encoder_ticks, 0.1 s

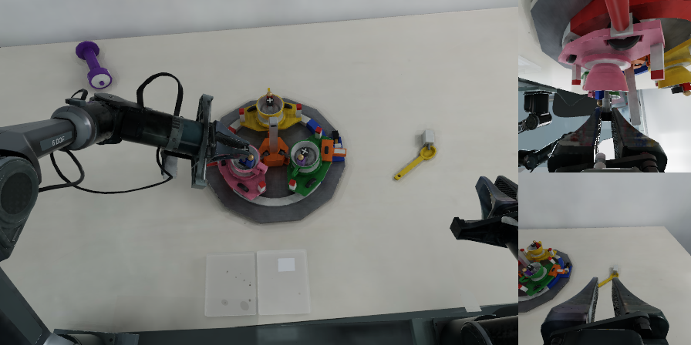R joints 5 17 -17 -9 31 10, 189 -305 222, 91 1 -42, 0 -100 -2, 19. L joints -6 116 -62 -78 62 -42, 325 42 121, -1 -86 -51, 99 -7 9, 15. Camera 2 0 695, 43 2 -90, -4 -100 -4
2102,2246,1857,1950,2400,2165,19,1981,3373,1347,1166,2755,1567,15

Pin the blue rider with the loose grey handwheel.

2102,2246,1857,1950,2400,2165,17,1982,3378,1348,1163,2760,1576,0
